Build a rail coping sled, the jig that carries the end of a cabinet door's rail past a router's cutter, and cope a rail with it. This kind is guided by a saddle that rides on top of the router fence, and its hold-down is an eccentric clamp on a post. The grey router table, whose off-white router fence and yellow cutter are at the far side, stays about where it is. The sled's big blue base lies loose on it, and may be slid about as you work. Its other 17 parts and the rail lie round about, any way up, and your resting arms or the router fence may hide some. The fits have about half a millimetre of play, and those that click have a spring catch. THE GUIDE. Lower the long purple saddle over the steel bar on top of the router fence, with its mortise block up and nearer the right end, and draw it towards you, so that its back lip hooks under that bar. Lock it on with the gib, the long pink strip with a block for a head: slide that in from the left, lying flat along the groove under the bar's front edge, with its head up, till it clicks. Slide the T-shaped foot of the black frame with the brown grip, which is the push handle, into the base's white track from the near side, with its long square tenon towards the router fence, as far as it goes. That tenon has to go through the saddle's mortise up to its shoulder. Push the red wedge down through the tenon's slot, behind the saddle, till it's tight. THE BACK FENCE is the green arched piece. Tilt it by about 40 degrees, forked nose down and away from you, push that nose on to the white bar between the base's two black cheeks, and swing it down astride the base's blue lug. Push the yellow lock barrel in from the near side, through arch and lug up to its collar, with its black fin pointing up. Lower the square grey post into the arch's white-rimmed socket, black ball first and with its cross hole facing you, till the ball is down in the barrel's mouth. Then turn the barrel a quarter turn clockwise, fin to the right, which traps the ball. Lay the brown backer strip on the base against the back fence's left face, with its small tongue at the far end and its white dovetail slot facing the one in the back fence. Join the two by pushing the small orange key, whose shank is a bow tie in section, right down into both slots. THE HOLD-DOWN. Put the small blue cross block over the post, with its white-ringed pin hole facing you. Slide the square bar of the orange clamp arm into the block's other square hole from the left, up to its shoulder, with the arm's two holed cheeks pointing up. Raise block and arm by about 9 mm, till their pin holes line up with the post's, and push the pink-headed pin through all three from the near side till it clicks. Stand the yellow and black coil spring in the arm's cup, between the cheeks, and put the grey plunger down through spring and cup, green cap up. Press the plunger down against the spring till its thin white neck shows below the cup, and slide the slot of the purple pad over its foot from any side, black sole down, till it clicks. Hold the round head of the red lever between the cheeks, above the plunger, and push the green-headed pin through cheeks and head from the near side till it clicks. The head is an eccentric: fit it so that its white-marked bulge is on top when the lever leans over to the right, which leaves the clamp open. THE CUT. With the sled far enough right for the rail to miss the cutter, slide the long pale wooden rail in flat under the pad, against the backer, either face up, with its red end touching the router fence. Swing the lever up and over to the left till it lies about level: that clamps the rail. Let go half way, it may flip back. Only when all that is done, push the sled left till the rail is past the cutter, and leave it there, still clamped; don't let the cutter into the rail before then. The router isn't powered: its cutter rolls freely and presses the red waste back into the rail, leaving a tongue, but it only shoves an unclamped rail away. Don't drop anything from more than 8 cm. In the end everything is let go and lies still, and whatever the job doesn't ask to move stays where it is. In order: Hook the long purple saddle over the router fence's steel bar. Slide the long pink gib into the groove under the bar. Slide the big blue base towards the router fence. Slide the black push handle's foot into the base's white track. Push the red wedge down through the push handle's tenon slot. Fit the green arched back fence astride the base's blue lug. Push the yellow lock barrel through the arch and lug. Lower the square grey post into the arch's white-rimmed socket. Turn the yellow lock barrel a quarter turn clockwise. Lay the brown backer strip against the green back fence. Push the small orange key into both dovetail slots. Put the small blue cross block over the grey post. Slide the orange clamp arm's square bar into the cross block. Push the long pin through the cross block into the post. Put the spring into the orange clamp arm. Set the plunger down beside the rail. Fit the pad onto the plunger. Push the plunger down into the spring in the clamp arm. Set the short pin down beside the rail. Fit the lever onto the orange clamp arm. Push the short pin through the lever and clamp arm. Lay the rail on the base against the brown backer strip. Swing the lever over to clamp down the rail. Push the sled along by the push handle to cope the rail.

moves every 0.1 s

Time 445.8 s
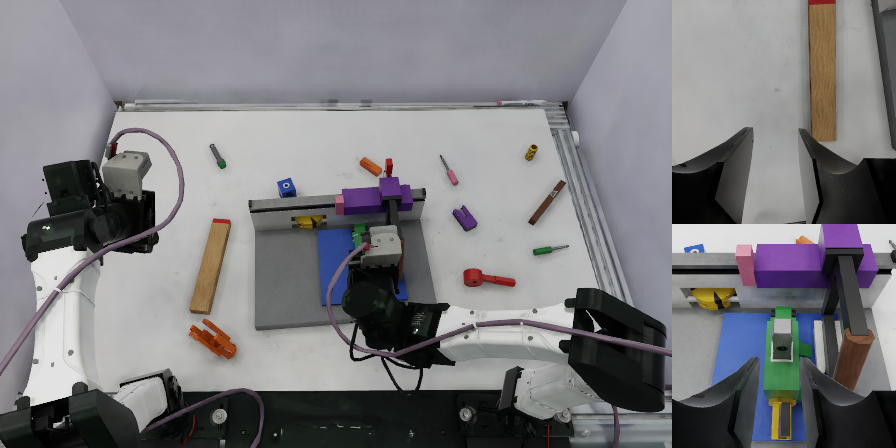C558 R513702357491521597600501509030 L416692361510576564599501484035

R496490497498502501500
R493497498496501500500
R489504497492500500469
R484512495488499499469
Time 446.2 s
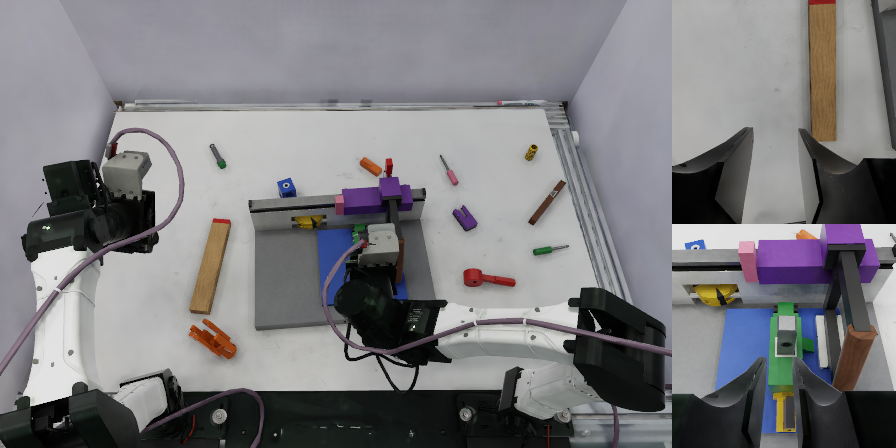C558 R512701356492526596600502508010 L416692361510576564599501484035

R483520493486498498480
R485524490484498497500
R490523489485499497500
R492519489486500498500
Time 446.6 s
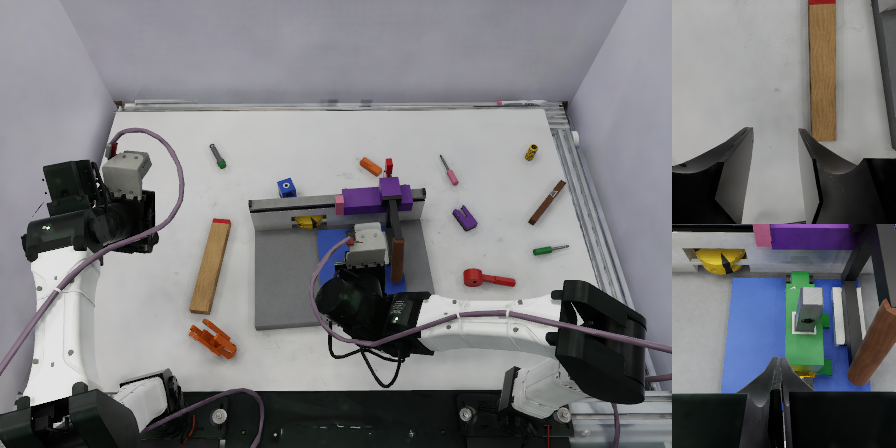C558 R508708354492539592600500509000 L416692361510576564599501484035

R494515490487501498500
R495513491488501498500
R496508494492501499500
R497507496495501499500
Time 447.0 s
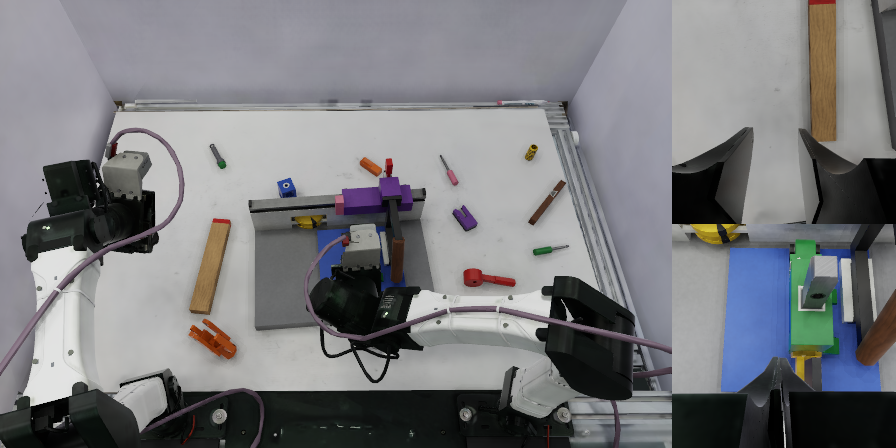C558 R508712351493549587600500508000 L416692361510576564599501484035

R498507499
R496507500
R496506501
R496506501
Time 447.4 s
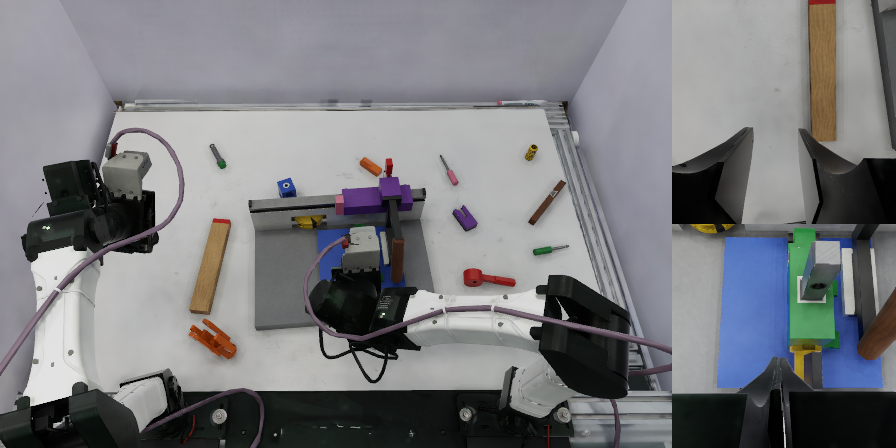C558 R508714351494551586600499508000 L416692361510576564599501484035

R496506501
R496505501
R497504501
R498503501
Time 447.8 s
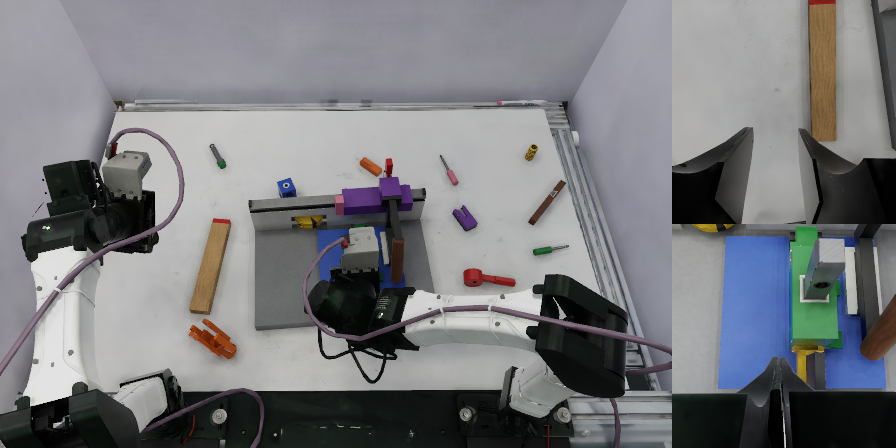C558 R507715351494551586600499508000 L416692361510576564599501484035

R498503501
R498504501
R498504501
R499504501
R499504501
R499504500
R499504500
R499504501
R499504501
R499504501
R499504501
R499504501
R500503500
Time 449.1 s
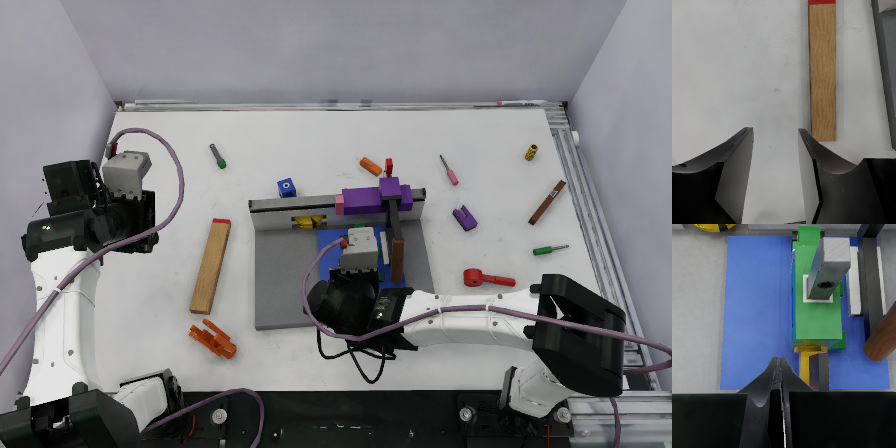C558 R507716351494551586600500508000 L416692361510576564599501484035

hold
hold
hold
R503502500
R506503500
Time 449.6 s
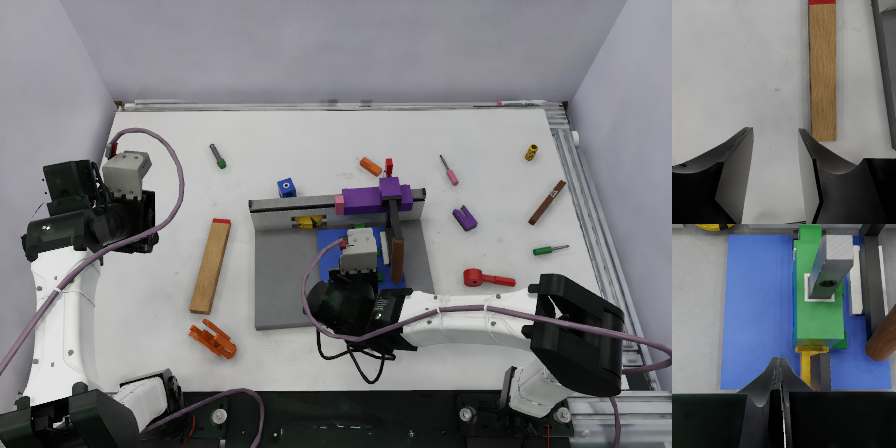C558 R507716351493551586600500508000 L416692361510576564599501484035

R509504500
R509503500501499500500
R509497501
R508491502
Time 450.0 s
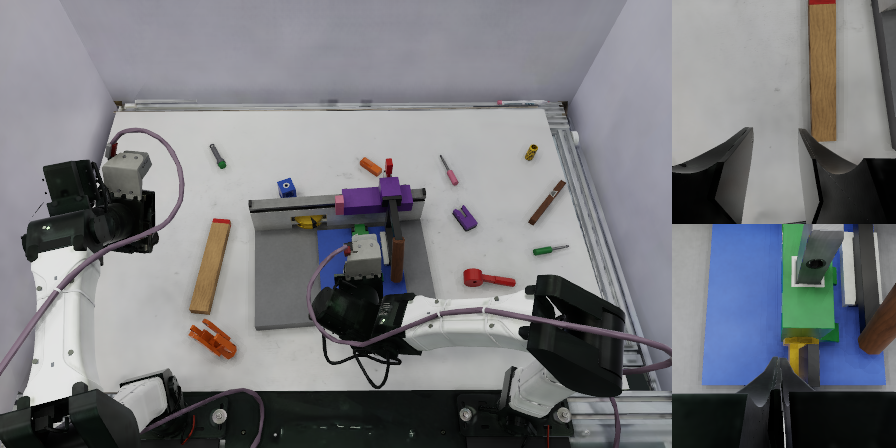C558 R510720350494551586600498508000 L416692361510576564599501484035

R505487502502499503500
R506487503502500503500
R508490503
R509492503
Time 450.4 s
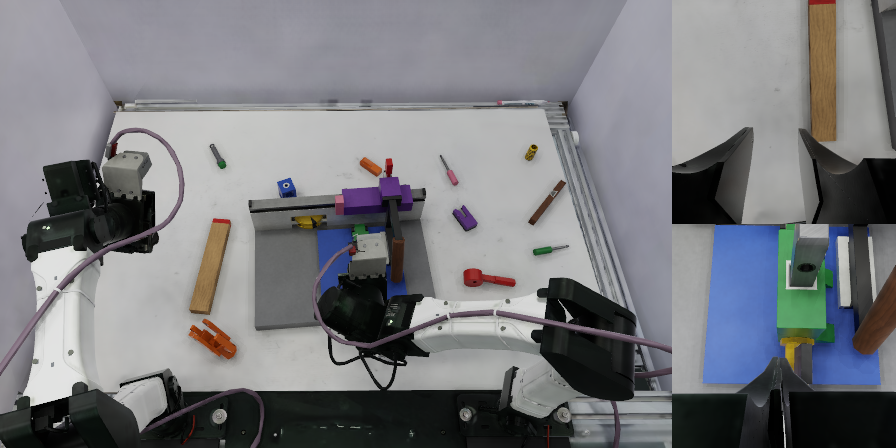C558 R511718350493550586600500509000 L416692361510576564599501484035

R510492503
R511493504
R510493504
R511494504
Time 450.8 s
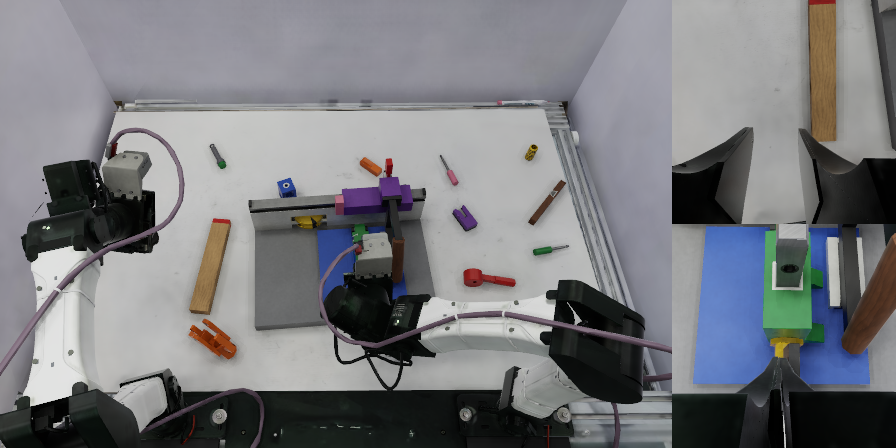C558 R513718350493550586600500508000 L416692361510576564599501484035

R511494504
R510495503
R510496503
R510497503
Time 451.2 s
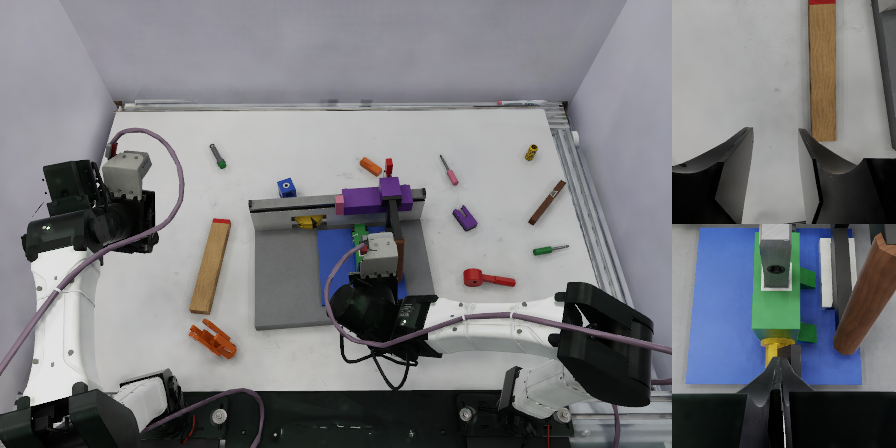C558 R515718350493550586600500508000 L416692361510576564599501484035

R510498503
R510498504
R509498504
R508498503
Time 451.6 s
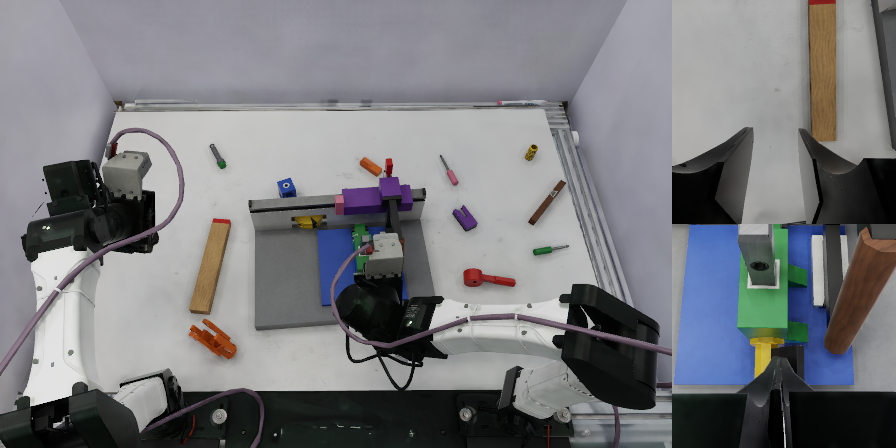C558 R517719350493550586600500508000 L416692361510576564599501484035

R509499503
R508500503
R508500503
R507501503
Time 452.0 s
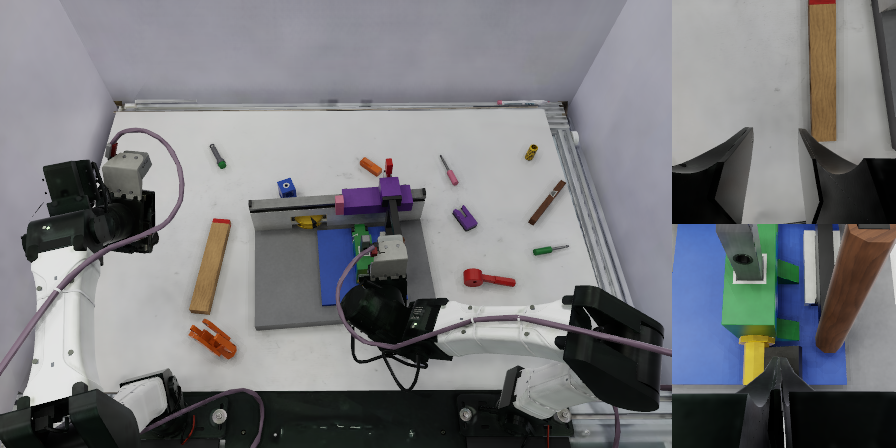C558 R519720350493550586600500508000 L416692361510576564599501484035

R506501503
R505500504
R505501504
R505501504
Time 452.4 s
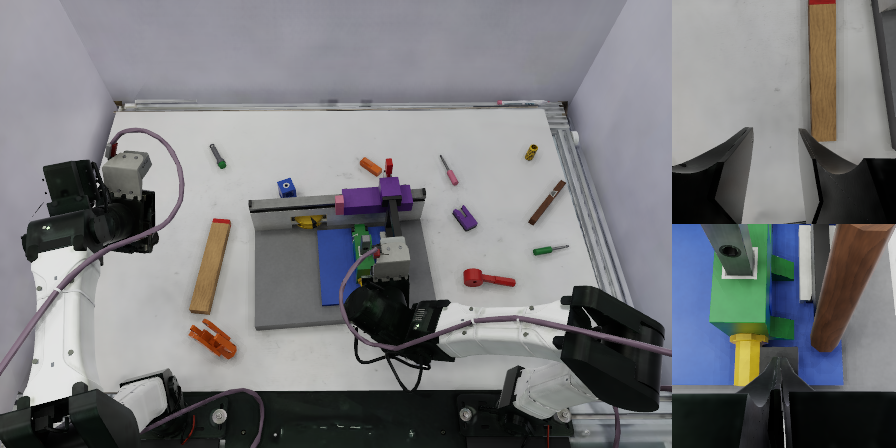C558 R521722350493550586600500508000 L416692361510576564599501484035

R504501503
R503501503
R501501503
R501503503
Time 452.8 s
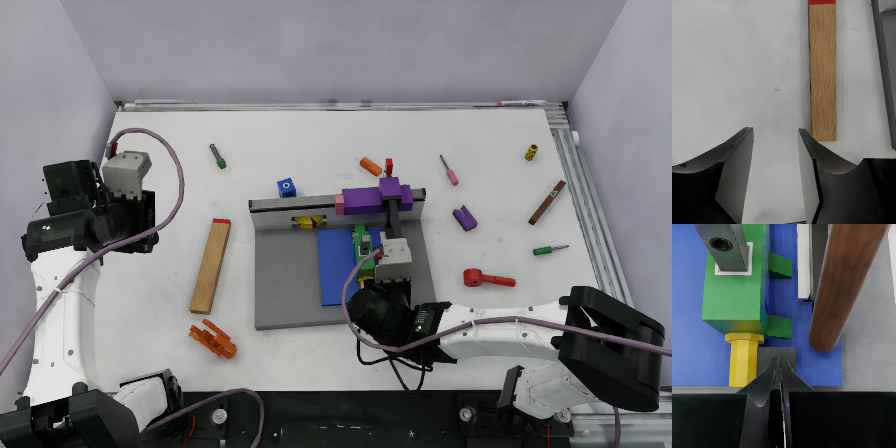C558 R521723351493549587600500508000 L416692361510576564599501484035

R501505503
R502507503
R502509503
R503511502
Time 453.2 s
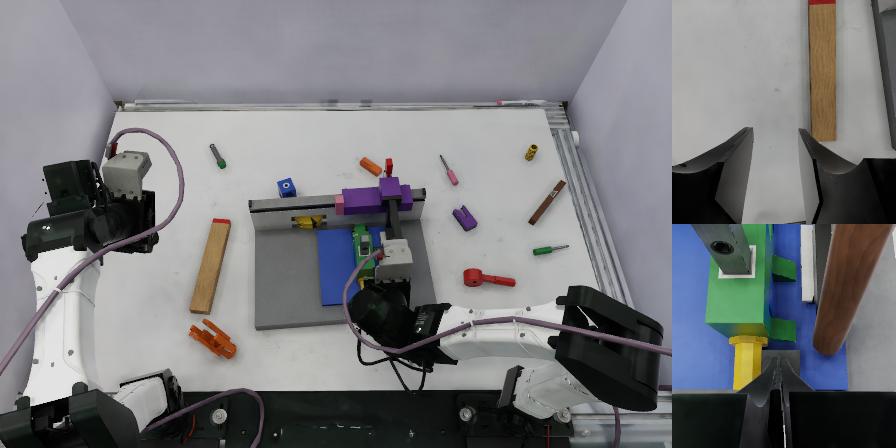C558 R520723351492548587600503508000 L416692361510576564599501484035

R504514501498499497500
R500500500500500500500
R500500500500500500500
hold
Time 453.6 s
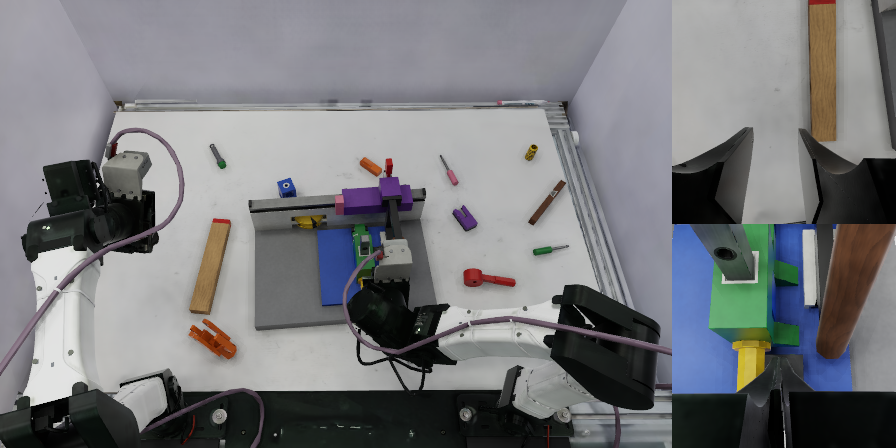C558 R520723352491546588600504507000 L416692361510576564599501484035

hold
R502496498
R502491495
R502486492
R503481489
R501478491
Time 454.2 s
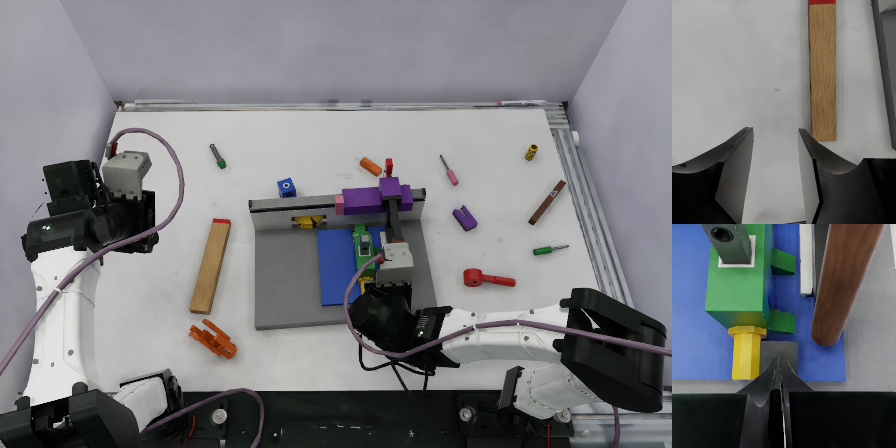C558 R521723349491548587600502509000 L416692361510576564599501484035

R499474494
R499475497502502502500
R500477499502503502500
R501478500503503502500
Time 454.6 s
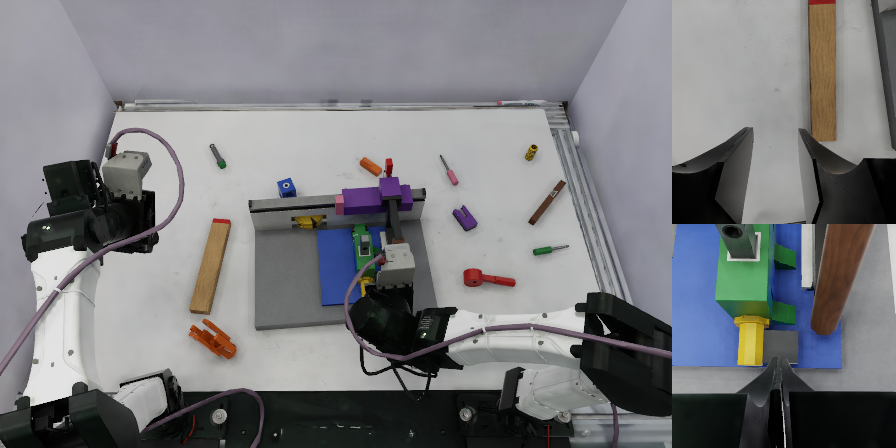C558 R521720346491550586600502509000 L416692361510576564599501484035

R500479501503503502500
R499480502503503502500
R498481503504503502500
R497482504504502503500
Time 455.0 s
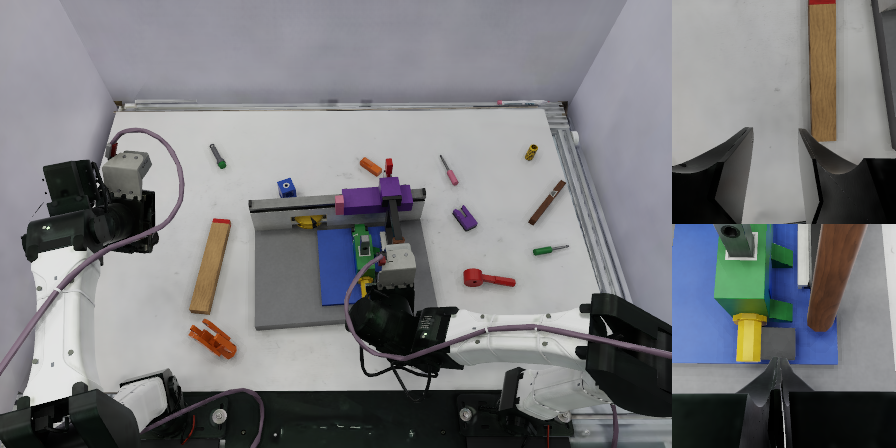C558 R521719346492550586600501509000 L416692361510576564599501484035

R497483504504502503500
R497483505504502503500
R497483505504502503500
R497483505504502503500
R497483505504502503500
R497483505504502503500
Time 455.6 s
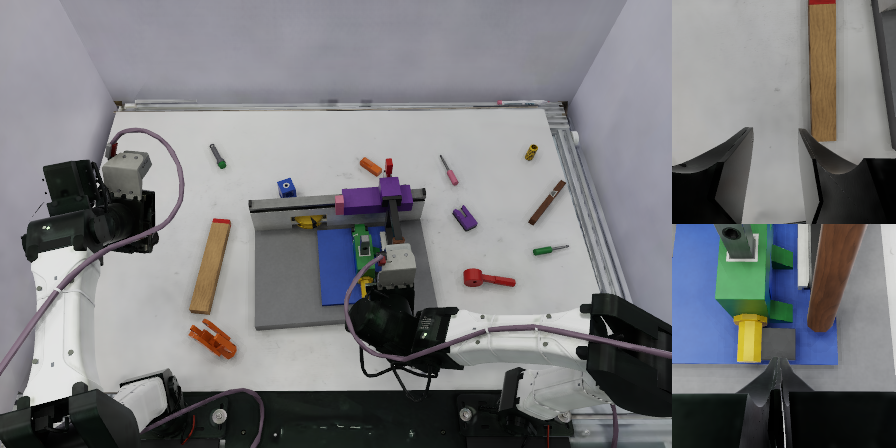C558 R521718346492549587600502508000 L416692361510576564599501484035

R497485504503502503500
R498489503502501502500
R500495501
hold
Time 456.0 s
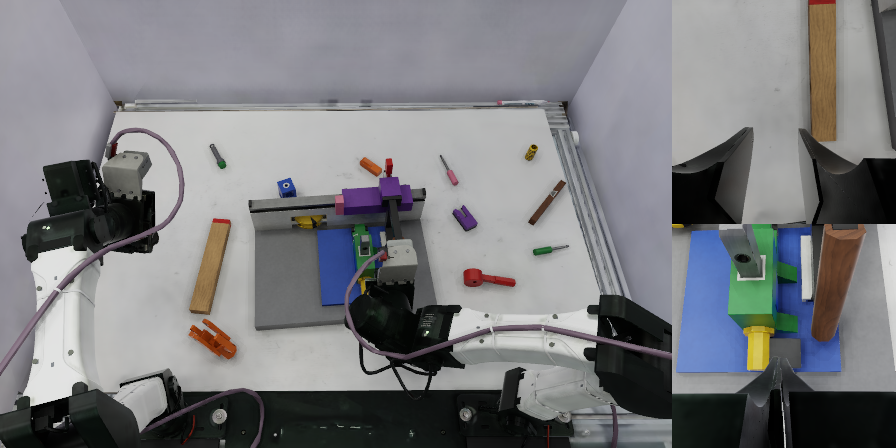C558 R520715347491547588600504508000 L416692361510576564599501484035

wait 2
R506492503499502499500
R510483506499503499500
R520470512498505499540
R529463516497507498540
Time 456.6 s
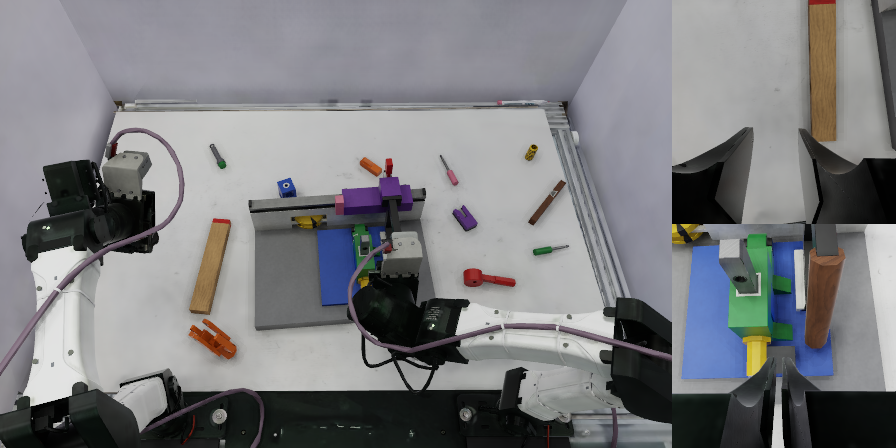C558 R523708349494546589600506504021 L416692361510576564599501484035

R541461521495509496540
R546463521492509494510
R550469522489508492506
R552473522488508492500
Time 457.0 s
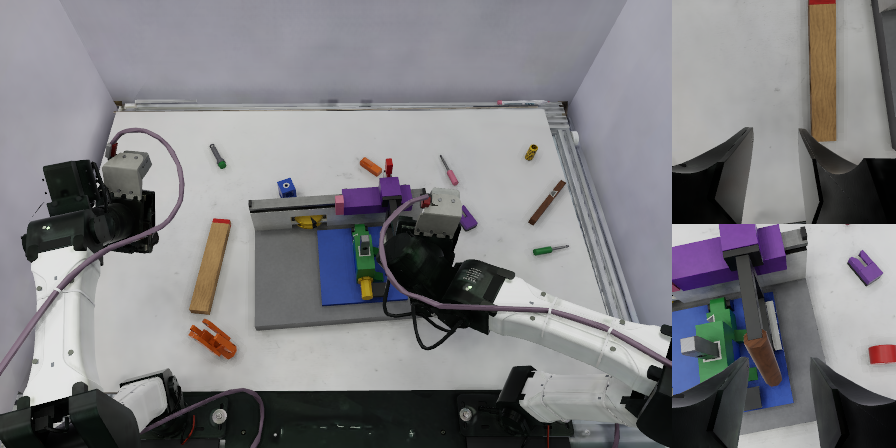C558 R537692359508547588599507487046 L416692361510576564599501484035

R547482518487505493500
R540488515488503494500
R534492513488502495500
R519498508490499497500
